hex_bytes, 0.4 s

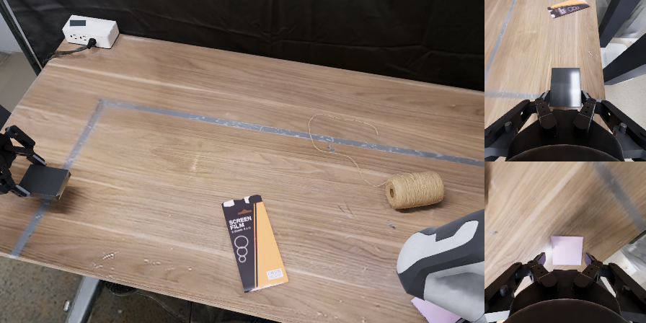R 382 843 278, 0 100 0, 54 0 -84, 85. L -441 782 514, 49 86 -9, -18 1 -98, 65. Camera 879, 0 82 58, 100 0 0

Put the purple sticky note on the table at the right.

790742643800800800001800800800800800800B67
